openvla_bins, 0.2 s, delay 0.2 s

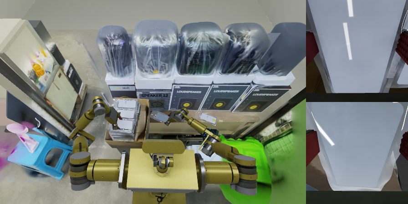R 137 173 1565, -33 28 90, -43 81 -41, 80. L -262 177 1265, 24 53 81, 9 -85 53, 78. Camera 1432, -2 -53 -85

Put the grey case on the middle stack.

128 127 129 125 126 128 254 127 129 129 128 128 128 196
